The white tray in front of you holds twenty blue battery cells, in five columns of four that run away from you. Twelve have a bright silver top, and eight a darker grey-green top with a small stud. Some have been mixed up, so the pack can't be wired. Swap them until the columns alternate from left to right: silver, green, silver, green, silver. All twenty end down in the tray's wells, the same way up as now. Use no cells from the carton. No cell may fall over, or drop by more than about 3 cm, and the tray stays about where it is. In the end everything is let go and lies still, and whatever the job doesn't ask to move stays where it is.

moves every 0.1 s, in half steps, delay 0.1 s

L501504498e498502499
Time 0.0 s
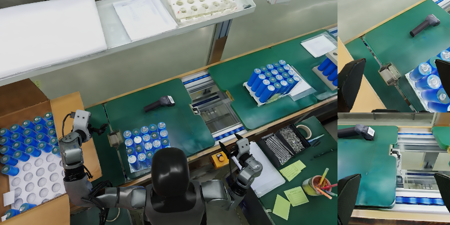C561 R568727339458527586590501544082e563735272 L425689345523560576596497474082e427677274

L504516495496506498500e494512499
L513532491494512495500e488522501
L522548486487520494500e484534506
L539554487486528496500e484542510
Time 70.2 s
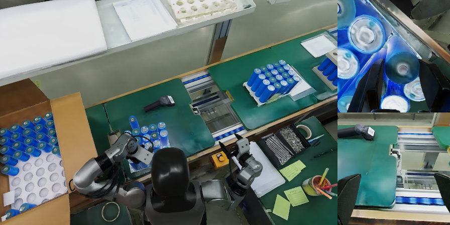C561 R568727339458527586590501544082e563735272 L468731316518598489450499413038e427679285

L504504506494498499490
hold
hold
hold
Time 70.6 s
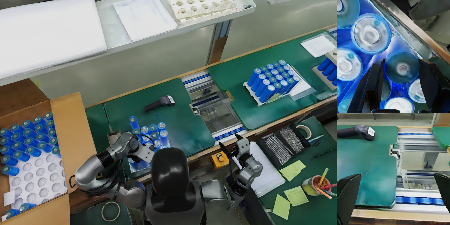C561 R568727339458527586590501544082e563735272 L468732317517597486451497413038e428678288

hold
L501500498500500500514
L501500498500500500511
L501500498500500500507
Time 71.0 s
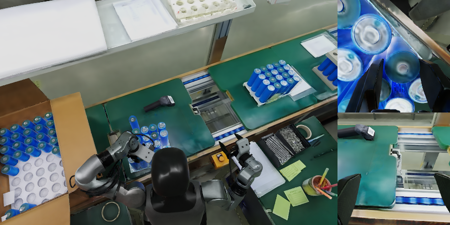C561 R568727339458527586590501544082e563735272 L468732317518597486451496413043e428678288

hold
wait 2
L500482500
L500464500
L511456514500496496500
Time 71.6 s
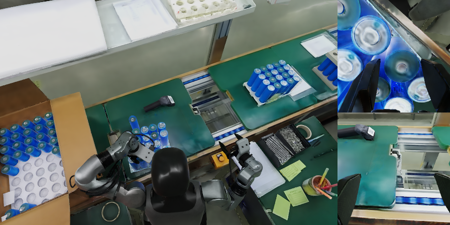C561 R568727339458527586590501544082e563735272 L468730317518597486451496413047e428678288

L523462526497492492500
L539474544494494489500
L546482554492496488500
L544490553495496487500
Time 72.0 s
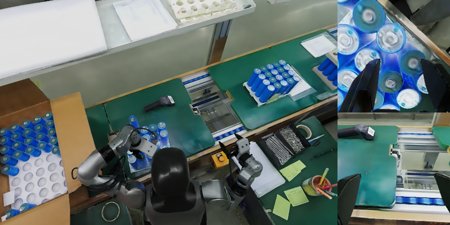C561 R568727339458527586590501544082e563735272 L473725322521596484452495412047e431675292

L536490547497496488500
L524492530500498491500
L520498524499500493500
L517502521499502493500
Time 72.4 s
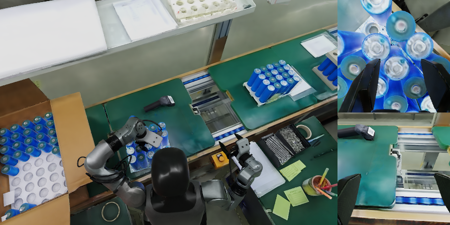C561 R568727339458527586590501544082e563735272 L479724328526595481453495412047e436674300

L519504522499502493500
L515502520501502494500
L514502517e515492511
L512502517500502496500e515492511
